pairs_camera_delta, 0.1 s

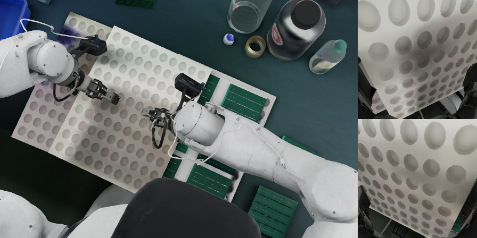R -44 9 1199, -38 -4 92, 82 45 36, 120. L -216 -67 1212, 39 31 87, 83 30 -47, 120. Camera 1255, 0 -15 -99

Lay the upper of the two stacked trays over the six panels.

R: position x=+31 y=+12 z=-5 rotation rx=+0.2 ry=-0.6 rz=-0.1 | L: position x=+40 y=+15 z=-6 rotation rx=-0.1 ry=+1.1 rz=+0.7
